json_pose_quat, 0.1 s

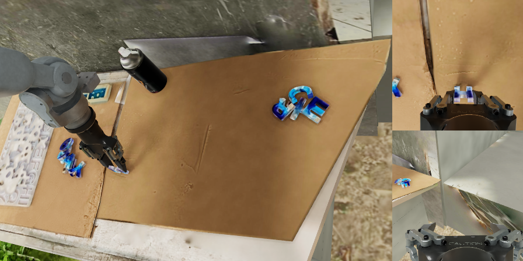R 296 -557 223, 70 41 -58, 51 -86 1, 101. L 343 385 27, -31 7 -95, 0 -100 -8, 34. Camera 175 -202 704, 33 47 -82, 18 -88 -44
{"right": {"position": [0.296, -0.557, 0.223], "rotation": [0.115, -0.857, -0.239, -0.442], "gripper": 0.101}, "left": {"position": [0.343, 0.385, 0.027], "rotation": [0.039, -0.987, -0.007, 0.156], "gripper": 0.034}}

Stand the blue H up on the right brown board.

{"left": {"position": [0.342, 0.385, 0.026], "rotation": [0.038, -0.986, -0.009, 0.160], "gripper": 0.049}}
